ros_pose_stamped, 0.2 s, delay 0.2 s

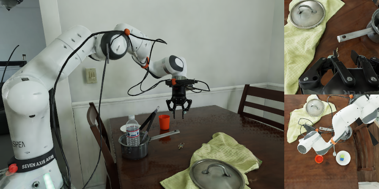R 626 -146 160, -47 -30 -83, -48 88 -4, 41. Camera -107 -636 478, 68 70 -21, 71 -70 -5
pose: {position: {x: 0.6264, y: -0.1458, z: 0.1602}, orientation: {x: 0.231, y: -0.928, z: 0.093, w: 0.276}}
gripper: {position: 0.0413}

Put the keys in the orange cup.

pose: {position: {x: 0.6349, y: -0.1627, z: 0.0861}, orientation: {x: 0.140, y: -0.959, z: 0.041, w: 0.243}}
